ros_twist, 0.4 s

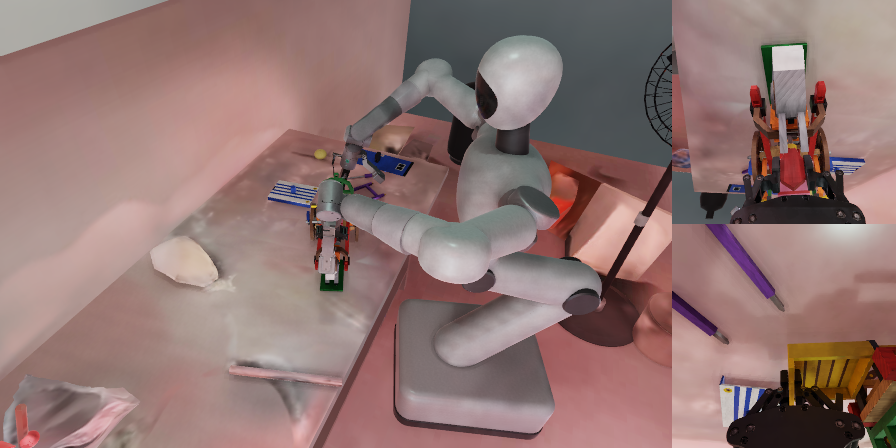R 482 -252 68, 26 0 -97, -7 100 -1, 5. L 458 105 183, 3 -43 -90, 100 6 1, 25. Camera 349 975 1016, 8 -74 -66, -99 -11 0

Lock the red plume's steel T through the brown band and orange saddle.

right_twist: {linear: {x: 0.000, y: -0.001, z: 0.000}, angular: {x: 0.00, y: 0.00, z: 0.00}}
right_gripper: {position: 0.000}
left_twist: {linear: {x: -0.001, y: 0.002, z: -0.015}, angular: {x: 0.00, y: 0.00, z: 0.00}}
left_gripper: {position: 0.000}
